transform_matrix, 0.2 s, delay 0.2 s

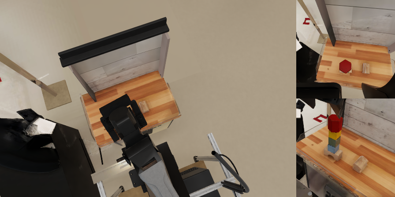R 200 35 206, 66 11 -75, 15 -99 -1, 74. Camera 56 1 975, 25 -9 -96, -36 -93 0
matrix: 0.738 0.155 0.657 0.200 0.110 -0.988 0.109 0.035 0.666 -0.008 -0.746 0.206; gripper: 0.074

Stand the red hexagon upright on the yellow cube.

matrix: 0.761 0.154 0.631 0.193 0.120 -0.988 0.097 0.034 0.638 0.002 -0.770 0.204
